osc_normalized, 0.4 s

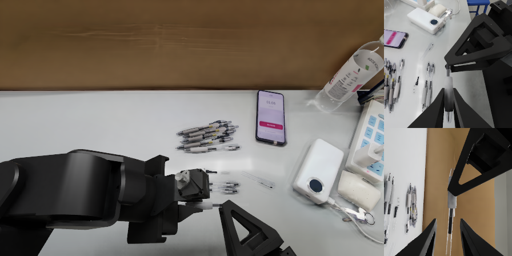R 431 28 131, 88 48 0, -1 3 100, 31. L 440 80 141, -2 -76 -65, -100 4 -1, 11. Camera 384 106 485, 48 -7 -87, -5 -100 5

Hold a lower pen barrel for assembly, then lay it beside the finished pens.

[-0.010, -0.139, 0.005, 0.002, -0.001, 0.002, 0.36, -0.008, -0.033, 0.010, 0.000, 0.000, 0.000, 0.90]
